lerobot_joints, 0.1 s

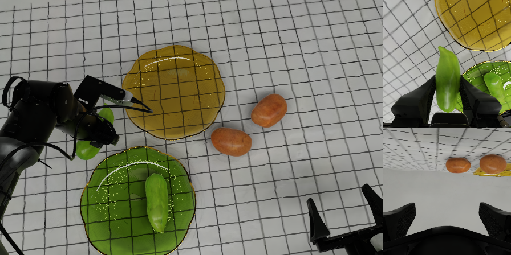R joints 6 -1 4 0 16 -2, 181 -279 140, 97 10 -23, -11 99 -5, 100. L joints -14 109 -87 -4 65 18, 381 176 93, 7 -6 -100, -53 -85 2, 44. Camera 151 -2 748, 31 -3 -95, -13 -99 -1
{"right_j1.pos": 5.8, "right_j2.pos": -1.1, "right_j3.pos": 4.3, "right_j4.pos": 0.1, "right_j5.pos": 16.1, "right_j6.pos": -2.3, "right_grip.pos": 100, "left_j1.pos": -14.0, "left_j2.pos": 109.2, "left_j3.pos": -86.5, "left_j4.pos": -4.1, "left_j5.pos": 65.4, "left_j6.pos": 18.4, "left_grip.pos": 44}

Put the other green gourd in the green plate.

{"right_j1.pos": 5.8, "right_j2.pos": -1.1, "right_j3.pos": 4.3, "right_j4.pos": 0.1, "right_j5.pos": 16.1, "right_j6.pos": -2.3, "right_grip.pos": 100, "left_j1.pos": -14.1, "left_j2.pos": 109.2, "left_j3.pos": -87.0, "left_j4.pos": -3.5, "left_j5.pos": 65.8, "left_j6.pos": 18.3, "left_grip.pos": 0}
